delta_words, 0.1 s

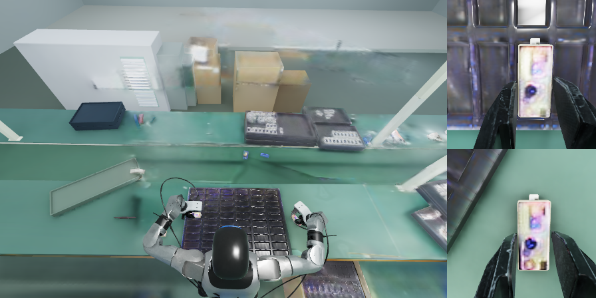R 411 1011 343, -21 93 30, 84 2 55, 27. L -148 994 363, 38 92 -1, 0 -1 -100, 27. Camera 1033, 1 77 64, 100 -1 0

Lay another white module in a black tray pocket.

R left 25 up 34 near 4 tipaway 2 ccw 16 close 11 L left 2 down 6 away 2 tipaway 0 close 11
